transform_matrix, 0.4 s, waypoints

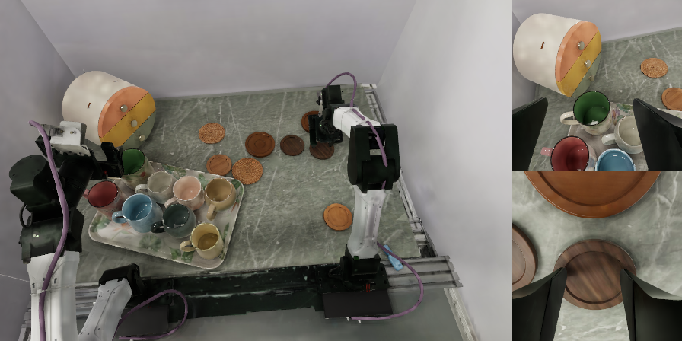R 472 -305 23, 42 0 -91, 0 -100 0, 57. L 282 314 342, 99 -8 -14, -10 -98 -14, 92. Camera -140 -40 909, 50 -2 -87, -7 -100 -2
right matrix: 0.909 0.001 0.417 0.472 0.002 -1.000 -0.003 -0.305 0.417 0.004 -0.909 0.023; gripper: 0.057
left matrix: 0.123 -0.103 0.987 0.282 -0.155 -0.984 -0.083 0.314 0.980 -0.143 -0.137 0.342; gripper: 0.092

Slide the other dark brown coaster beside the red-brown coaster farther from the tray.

right matrix: 0.906 0.061 0.418 0.473 0.054 -0.998 0.027 -0.283 0.419 -0.002 -0.908 0.071
left matrix: 0.122 -0.104 0.987 0.282 -0.155 -0.984 -0.084 0.314 0.980 -0.143 -0.136 0.342
